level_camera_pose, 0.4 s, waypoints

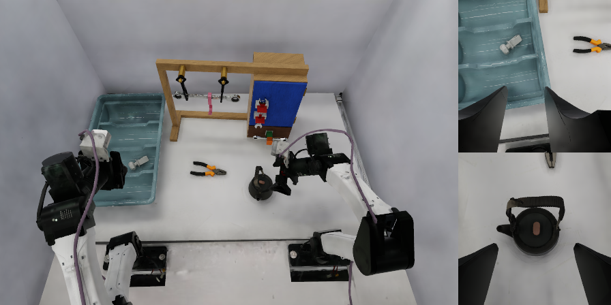R 163 807 409, -81 56 18, 23 1 97, 91. L -309 649 350, 8 50 86, 100 0 -9, 46. Camera 942, 1 85 53, 100 -1 0
R541702352419556518523501597091 L423662338508550586600500491046

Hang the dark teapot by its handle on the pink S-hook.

R540700352418555518521501598093 L423662338509551586600499490047
